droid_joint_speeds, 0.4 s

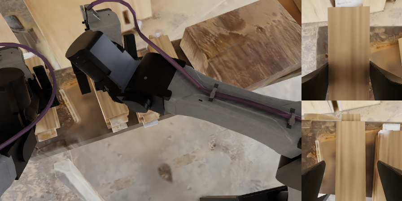R joints 54 126 114 -34 30 32, 387 106 154, 76 19 -62, 20 -98 -6, 87. L joints -9 81 40 8 -12 -12, 384 282 95, 83 9 -55, 14 -99 5, 61. Camera 96 94 660, 36 -15 -92, -19 -98 9

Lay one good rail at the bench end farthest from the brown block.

[0.00, 0.06, 0.00, -0.01, 0.00, 0.00, 0.00, 0.00, 0.09, -0.01, 0.01, 0.01, 0.01, 0.48]
